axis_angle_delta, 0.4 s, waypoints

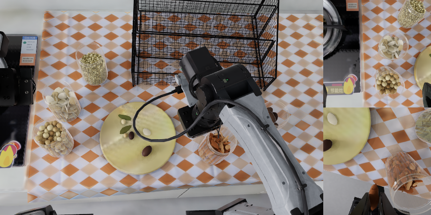R 223 -135 191, 5 2 -100, 36 -93 0, 12. L 275 270 298, 44 -2 -90, 0 -100 2, 98. Camera -2 6 878, 37 -8 -93, -3 -100 7

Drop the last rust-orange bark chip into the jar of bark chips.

right position: -1.5 -7.1 -2.4; rotation: -0.33 0.23 0.92 4.0; gripper: 0.6
left position: 0.0 0.0 0.0
